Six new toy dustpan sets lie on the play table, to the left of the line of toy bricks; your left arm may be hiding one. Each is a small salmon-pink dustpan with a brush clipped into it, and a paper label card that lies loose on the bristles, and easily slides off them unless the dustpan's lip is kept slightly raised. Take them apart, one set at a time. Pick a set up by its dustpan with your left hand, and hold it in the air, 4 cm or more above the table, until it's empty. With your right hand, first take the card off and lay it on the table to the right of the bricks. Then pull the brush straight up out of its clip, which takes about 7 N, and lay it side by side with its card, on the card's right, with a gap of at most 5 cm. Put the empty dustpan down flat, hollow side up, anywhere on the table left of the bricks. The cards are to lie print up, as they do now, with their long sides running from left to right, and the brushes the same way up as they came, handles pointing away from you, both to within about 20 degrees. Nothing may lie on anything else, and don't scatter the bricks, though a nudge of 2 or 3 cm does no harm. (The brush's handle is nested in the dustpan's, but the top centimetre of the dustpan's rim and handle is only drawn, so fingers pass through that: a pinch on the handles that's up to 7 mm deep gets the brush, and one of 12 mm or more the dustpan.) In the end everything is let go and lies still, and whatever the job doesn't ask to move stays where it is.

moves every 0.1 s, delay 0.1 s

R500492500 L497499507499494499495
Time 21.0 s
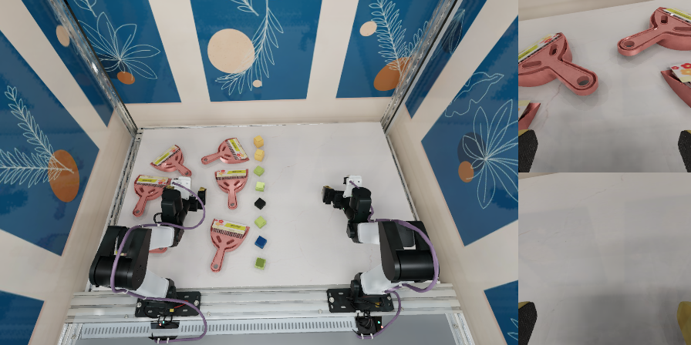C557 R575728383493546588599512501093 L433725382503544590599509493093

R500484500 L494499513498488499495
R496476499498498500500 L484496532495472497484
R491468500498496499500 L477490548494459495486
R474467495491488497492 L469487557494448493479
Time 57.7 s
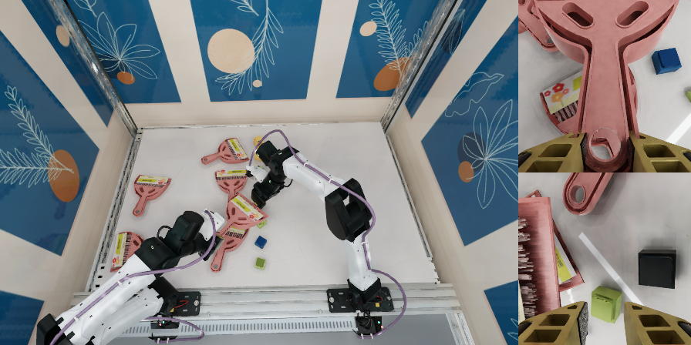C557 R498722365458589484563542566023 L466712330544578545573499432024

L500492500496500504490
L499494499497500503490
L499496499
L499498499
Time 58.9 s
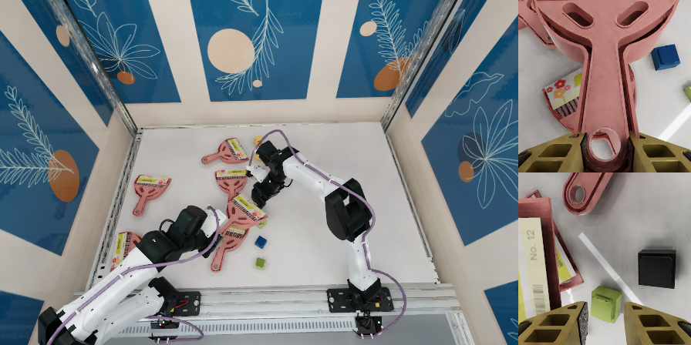C557 R498722365458589484563542566023 L466710330541581542573499432024

hold
L500504500503500497490
L499509499505500495490
L498514498507500493490
L499519499508500492490
L501519501510500491490
L503518503511501489490
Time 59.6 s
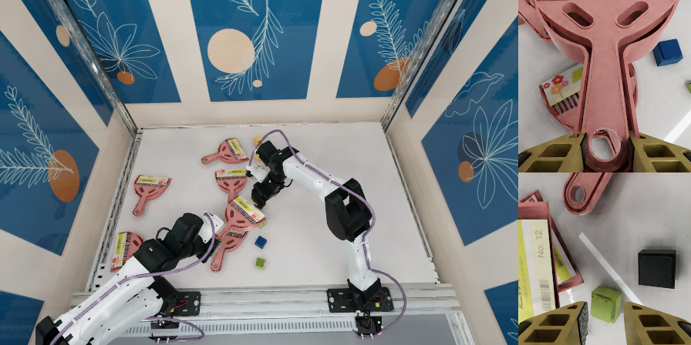C557 R498722365458589484563542566023 L465716328544577546573499432024

L505516505512501488490
L507514506512501488490
L508512508513500487490
L508511509514500487490
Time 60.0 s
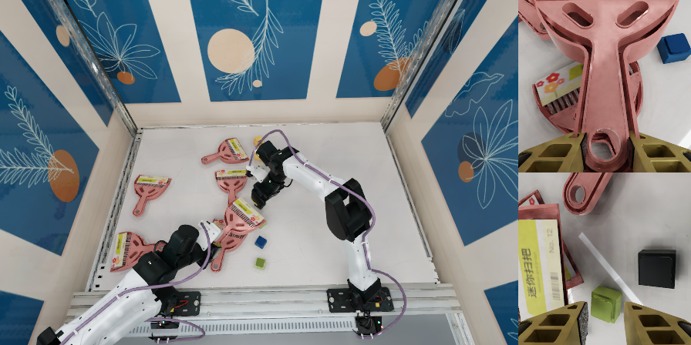C557 R498722365458589484563542566023 L464722328548571552573500431024

R502492502500500500505 L509508509513500487490
R503484504500501500505 L509504509513500488490
R503473503502501498511 L509498508510500490490
R504467501503501496509 L507495507508500492490
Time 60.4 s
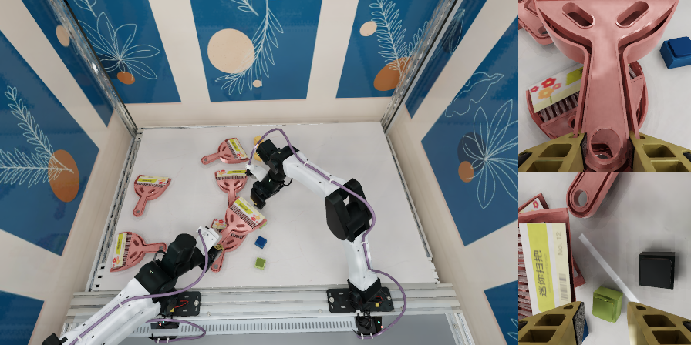C557 R498719367457589486562541566031 L465726329554560559573501432024

R499469490509501489513 L506495506505499493490
R492471480514501482508 L505497504504500495490
R487473472518502478511 L504499503503500495490
R488468474522504478507 L503500503503499496490
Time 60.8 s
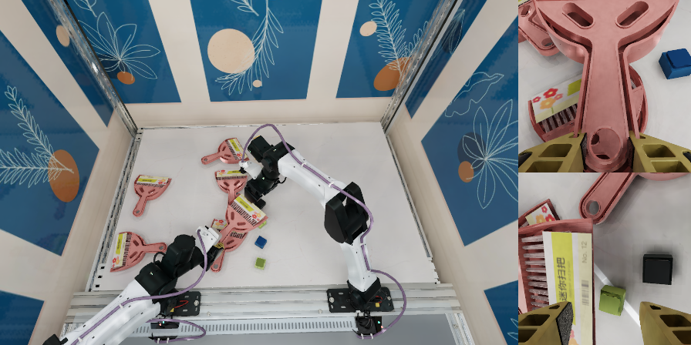C557 R494713364466594493563528572045 L466725330555558560573502432024

R497470486520507482507 L503500502502499496490
R507474496517509486500 L502498502502500497490
R513480504511509491500 L501496502502499497490
R516486507507509494500 L501497502
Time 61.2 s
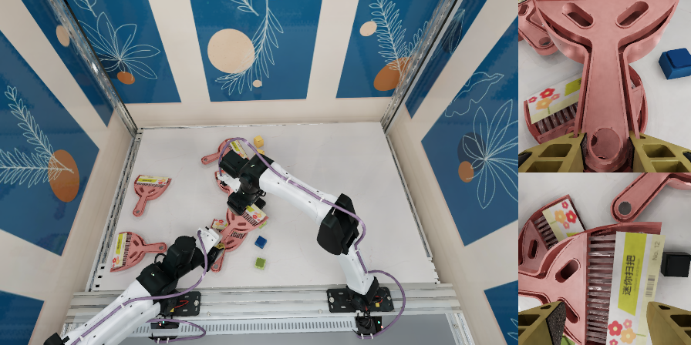C557 R487707356481598510564505576053 L467726330556556561573501432024

R514489506504507496500
R511489505503506498500
R509488505503505499500 L499502500
R508489504502505500500 L499503499
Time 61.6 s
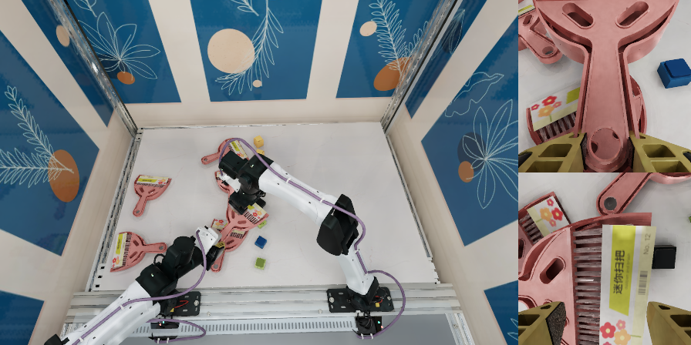C557 R489707356485598512566501575053 L467724330557553562573500432024

R506490503502504500500 L499502499
R505491502502503500500 L499502499
R504491502
R502492501
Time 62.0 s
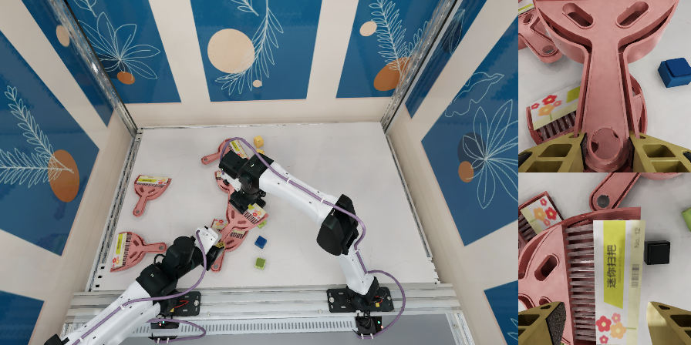C557 R490706357487598513569500573053 L467724330557553562573500432024

R501493501
R501495501
R500498501
hold
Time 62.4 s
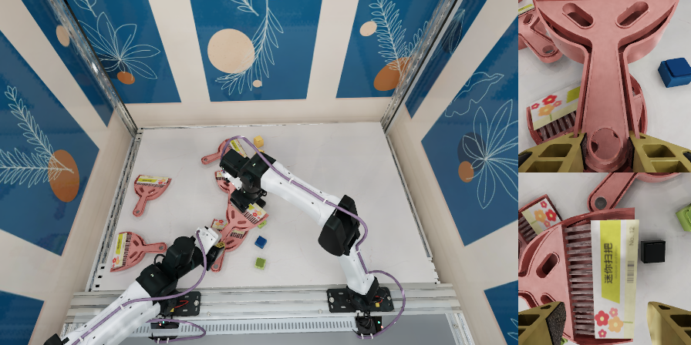C557 R490704357486598515569499572053 L467724330557553562573501432024

hold
L499502499
L499502500
L499502499
L499502499
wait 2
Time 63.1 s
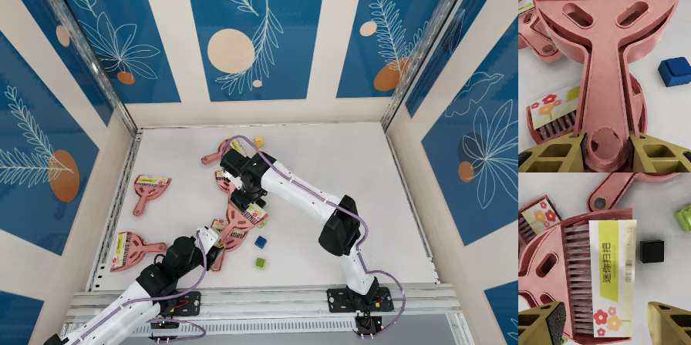C557 R490704357486598515569499572053 L467725330557554562573501432024

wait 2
R500509501498499502500
R500517502496500504500
R501528504495500505500
R497533507495500508500
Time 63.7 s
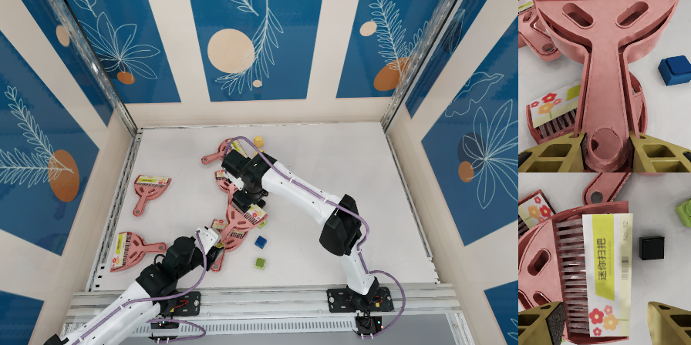C557 R493709357488599512571500571053 L467725330557554562573501432024

R492526506497499509500
R488517504499497509500
R486506503501497509500
R488501502502497508500 L501497501
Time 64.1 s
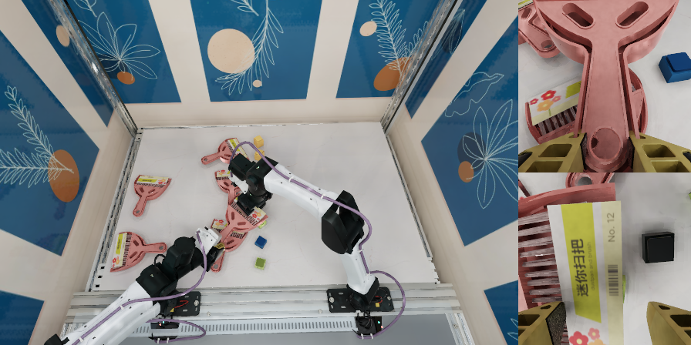C557 R494716358486599508572505570053 L466726330556555562573501432024

R490499502501497506500 L502496501
R492499501501497505500 L502496501
R493500501500497504500 L502496501
R493500501500498504500 L501496502
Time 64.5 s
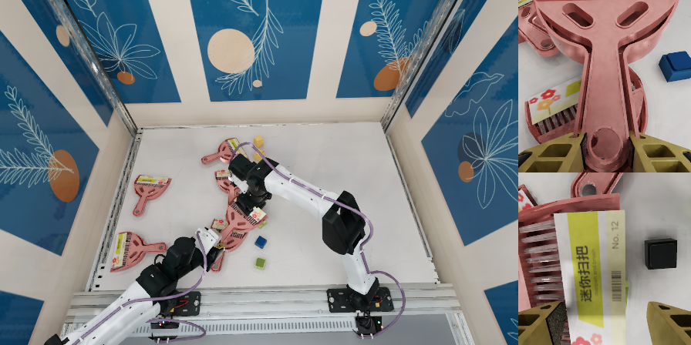C557 R493716359483598509571506570053 L466726330556555562573501432024

R494500500500498503500 L501496502
R496501500 L501496502
L502496501
L501496502
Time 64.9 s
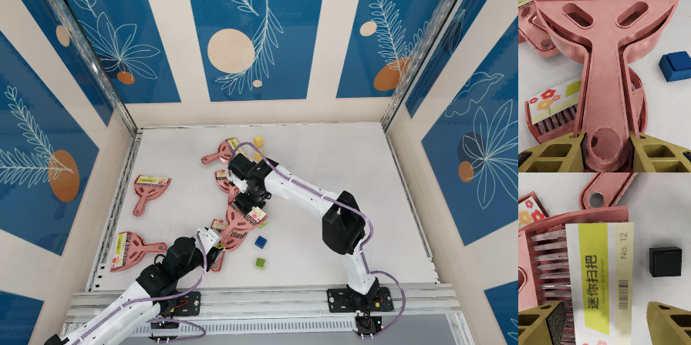C557 R491716359480598509570508571053 L466726330556555562573501432024

L501496502
L501497502
L501497501
L501498501
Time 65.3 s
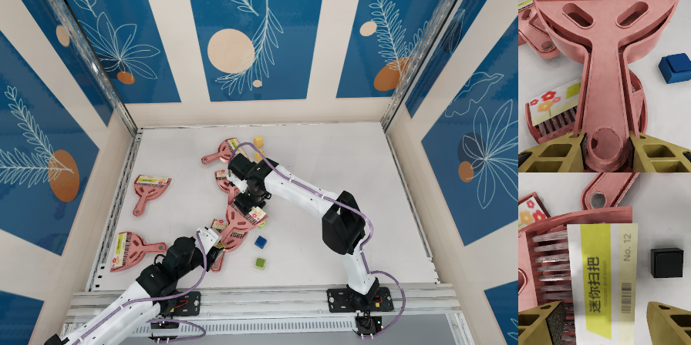C557 R491716359480598509569508572053 L467725330557554562573501432024

L501498501
hold
hold
hold
hold
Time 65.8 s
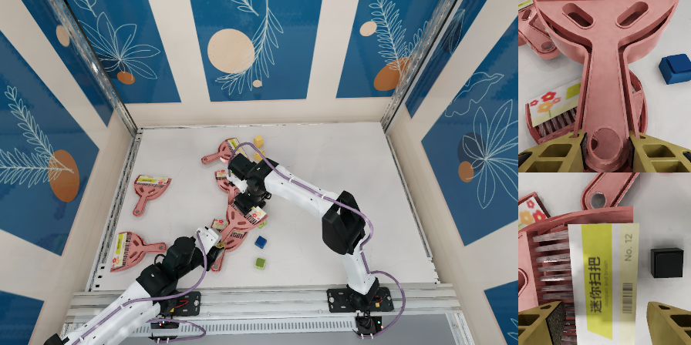C557 R491716359480598509569508572053 L467725330557554562573501432024

hold
hold
hold
hold
R501501500
R501503500
R501503500
R501502500
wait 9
R500500500500500500495
R500501500500500500495
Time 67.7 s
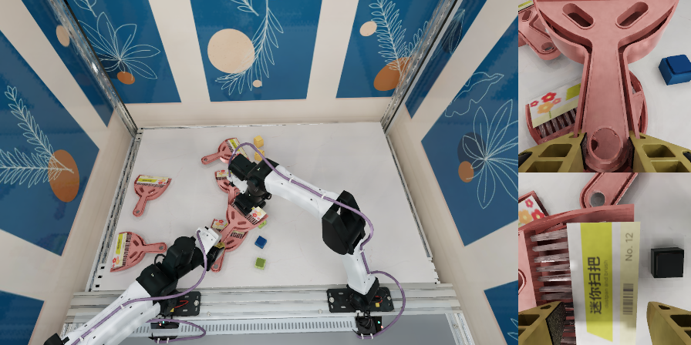C557 R491717359480598509569508572052 L467725330557554562573501432024

R500501500500500500490
R500501500500500500490
R500501500500500500490
R500501500500500500490
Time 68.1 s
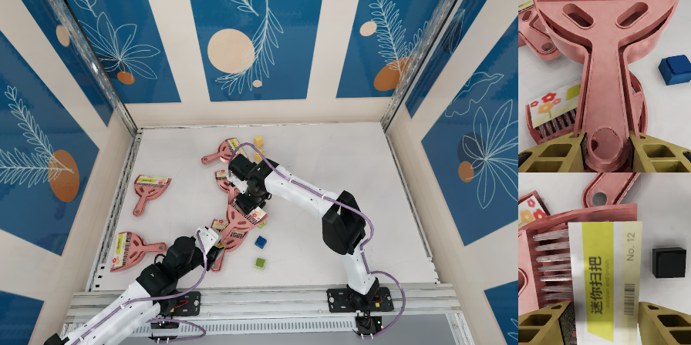C557 R491717358479597508569509572041 L467725330557554562573501432024

R500500500500500500490
R500500500500500500495
R500500500500500500495
R500491500500500500495
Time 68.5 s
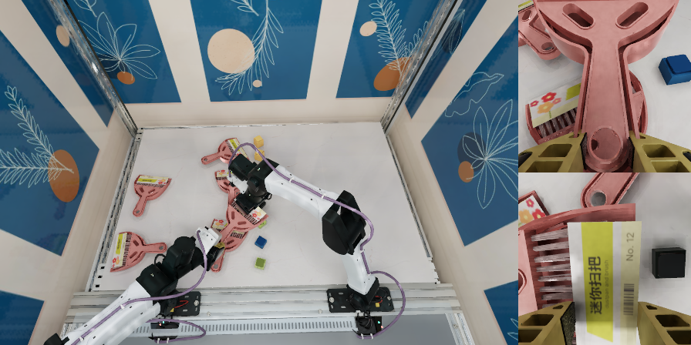C557 R491717359479597508569509572039 L467725330557554562573501432024

R500483500500500500505
R501476501
R501469503501499500500
R511478515502493498500 L499503499
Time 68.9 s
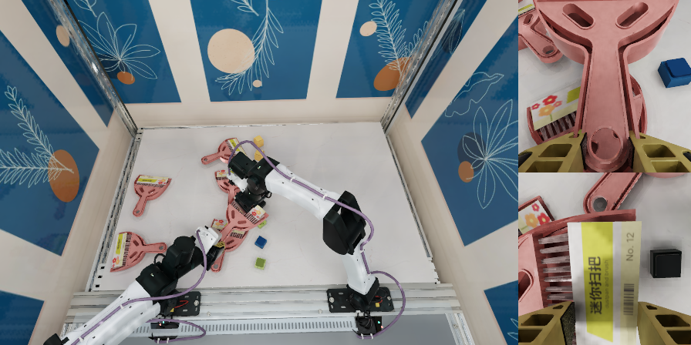C557 R490713359478597509569509572039 L467724330557553562573501432024

R521489527502488495500 L498506498
R534506545504481491500 L498506498
R539520557505475489500 L498507498
R541534562506470487500 L498507498
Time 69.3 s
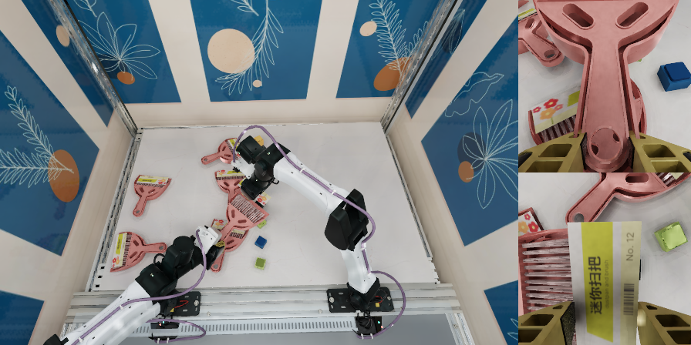C557 R496706370477596514563504578039 L467723331557552563573501432024

R541540563507467487500 L498507498
R539538563509465489500 L498507498
R536533565510463491500 L498507498
R531531568512464494500 L498507498
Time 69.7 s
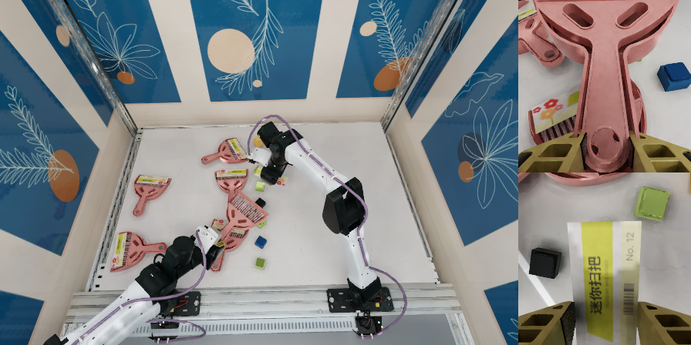C557 R512715390483597516541492591039 L467723331558552563573501432024

R528532569513465496500 L498507498
R521536557511469497500 L498507498
R514538547508473498500 L498506498
R502540529505479500500 L499505499
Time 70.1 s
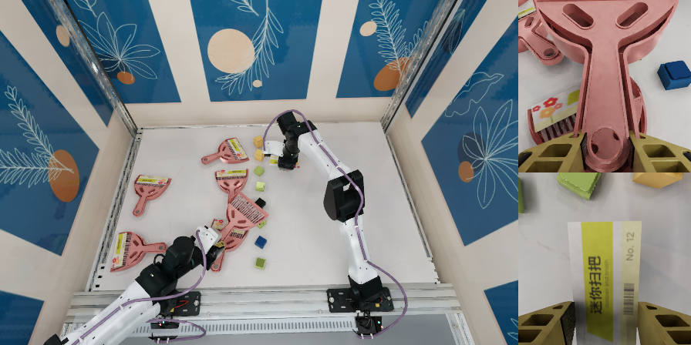C557 R525722410484596522515480597039 L467724330557553563573501432024

R494542518503485501500 L499503499
R489538508501490502500 L499502499
R489537504500494503500
R489529503499496503500
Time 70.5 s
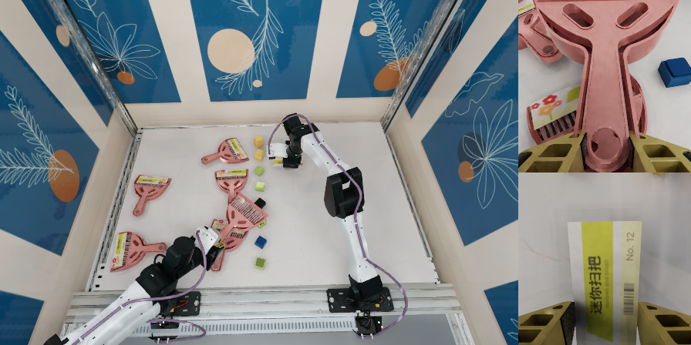C557 R527730415483596524502476597039 L467724330557554562573501432024

R490523503499497503500
R490515504499497503500
R491515502499497502500
R491516500498497502500
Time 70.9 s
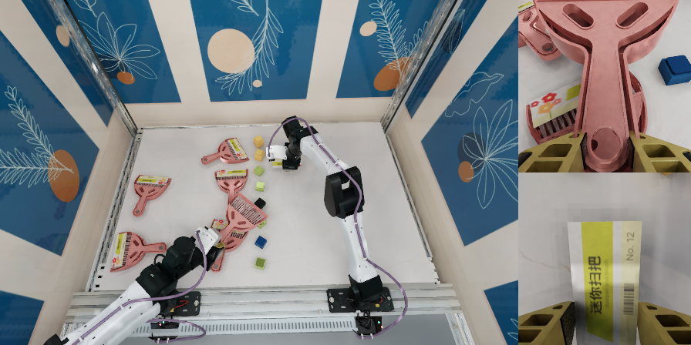C557 R527732415482595525502475597040 L467725330557554562573501432024

R491516500498497502500
R493516500497498502500
R494514499
R496507500499499501532
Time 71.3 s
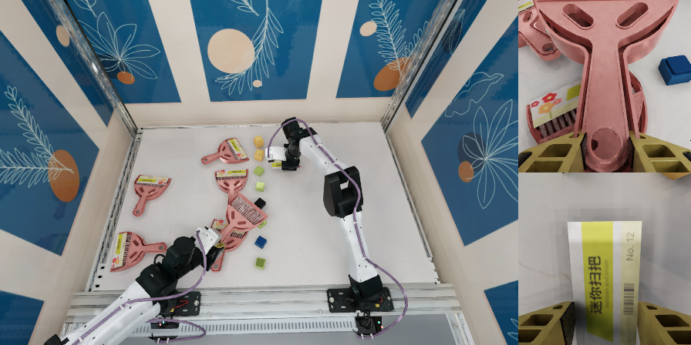C557 R526736415481595523500477597040 L467725330557554562573501432024

R497496502501499501532
R497491503502500501520
R498494500
R499495499
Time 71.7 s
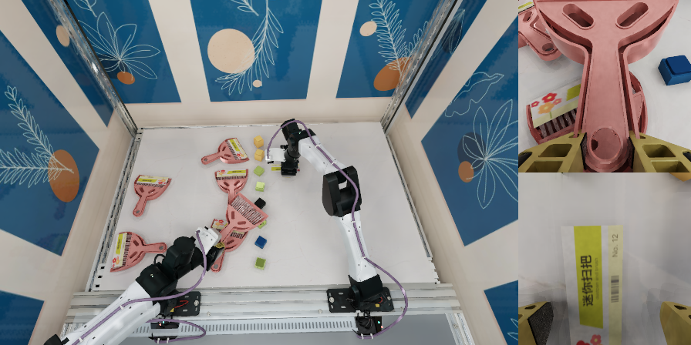C557 R525737416480595523500477597071 L467725330557554562573501432024

R500497498
R501499497
R502499497
R502499497
R501499497
R502499498
R501499498
R501498499
R501498499
R501498499
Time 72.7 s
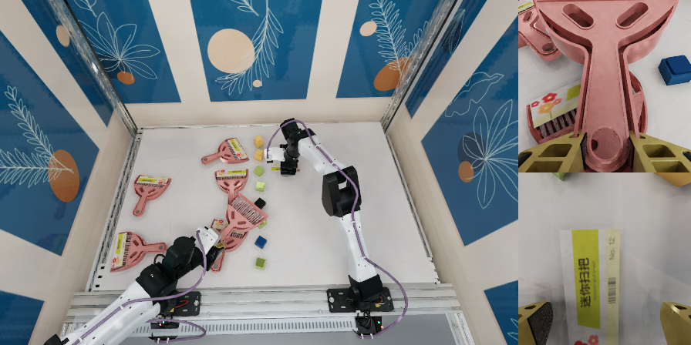C557 R525737416479595523500476597071 L467725330557554562573501432024

R501498500
R501498500
R501498500
R500498500
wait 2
R500489500
R500480500
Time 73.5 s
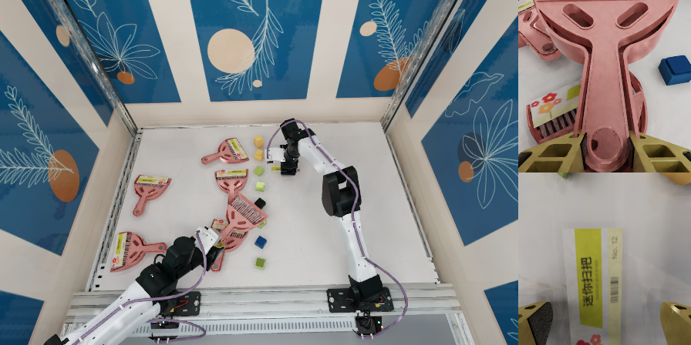C557 R525737416480595523500477597071 L467725330557554562573501432024

R499457499501499500500
R497438498
R491434486499495502500
R487446471495491502500
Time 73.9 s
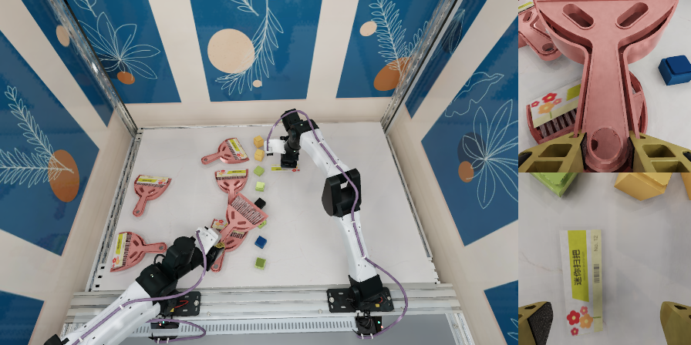C557 R524720417477593528500471596071 L467725330557554562573501432024

R479480449487485503493
R471507435482480503493
R463520423480475504491
R455501425487472510494
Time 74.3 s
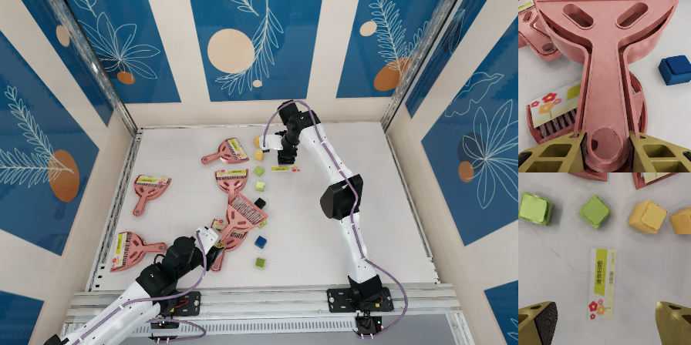C557 R517710404473595517490480597063 L467725330557554562573501432024

R449483428492471516491
R445477432495471518494
R445482434494471518492
R446490433491471517494
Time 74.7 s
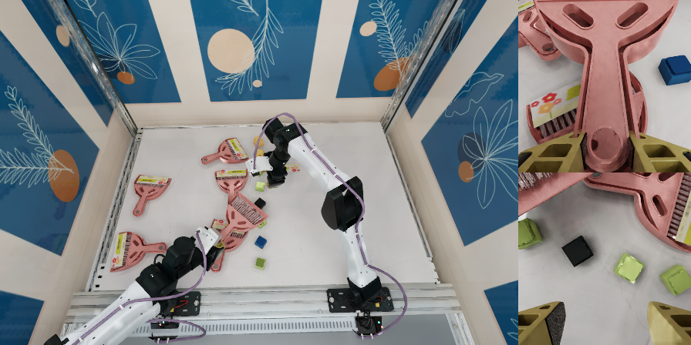C557 R503709380464593494465492593053 L467725330557554562573501432024

R447494431489472515491
R450494429487473514494
R454496430486475512493
R459500431485477509495
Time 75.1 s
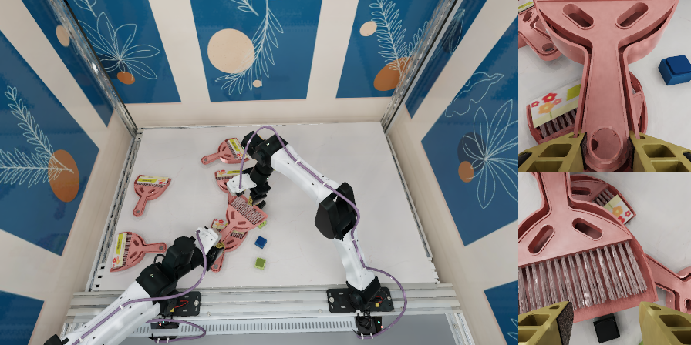C557 R486707359457587476442494581042 L467725330557554562573501432024

R467509444487483506500
R472518456488488504500
R479531471490493502500
R484542482492497501500
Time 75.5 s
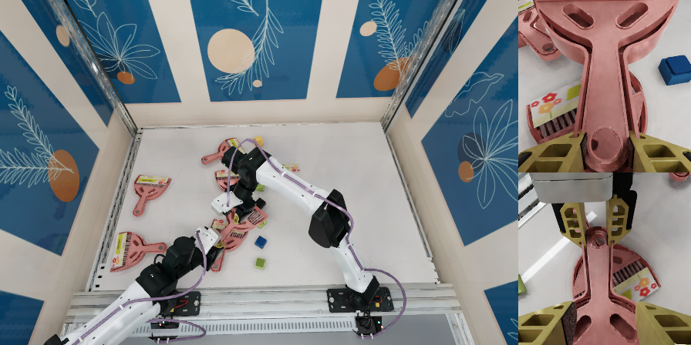C557 R475706340458581460428496569039 L467725330557554562573501432024

R489542493494499501500
R491535501496500502500
R491522504498500503500
R492517503497500503500
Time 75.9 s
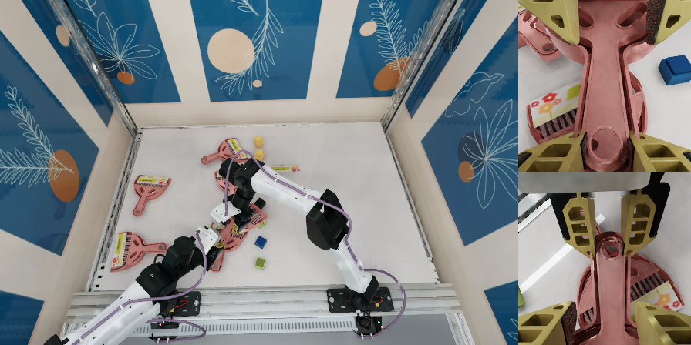C557 R474714338459581458427499568039 L467725330557554562573501432024

R494515502497500502500
R495515501496500501500
R496515500496500501500
R496515500496500501500
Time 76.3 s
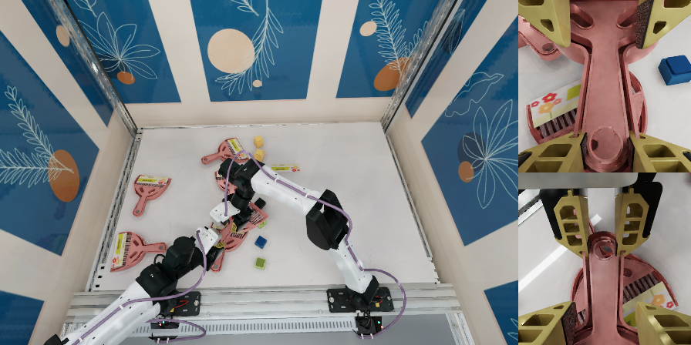C557 R473714339458581459427497568039 L467725330557554562573501432024

R497515500496500500500
R498512500497500500500
R499506500
hold
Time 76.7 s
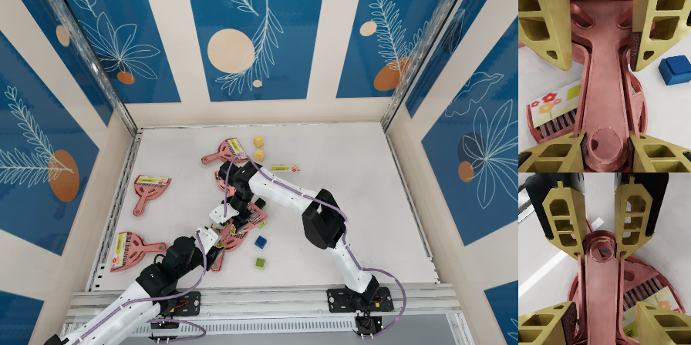C557 R472718338458579456427499568039 L467725330557554562573501432024

R499498500
R500498501
hold
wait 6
R500499501500500500461
